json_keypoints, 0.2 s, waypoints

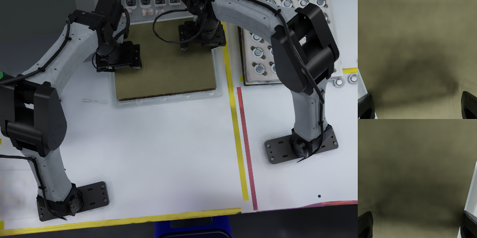R 357 -122 39, -2 15 -99, -13 -98 -15, 82. L 349 102 40, -8 -15 -99, -18 -97 16, 81. Camera 11 -6 870, 17 -1 -99, -24 -97 -3
{"right": {"points": [359.4, -140.5, 157.9, 363.4, -72.5, 46.8, 350.6, -172.1, 31.8]}, "left": {"points": [357.6, 120.8, 158.6, 339.5, 53.2, 48.8, 357.6, 151.6, 32.0]}}

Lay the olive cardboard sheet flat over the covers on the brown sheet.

{"right": {"points": [359.2, -142.4, 158.3, 363.9, -70.1, 46.3, 348.1, -184.5, 32.3]}, "left": {"points": [351.4, 122.9, 159.2, 333.2, 52.3, 48.2, 353.6, 163.1, 32.7]}}
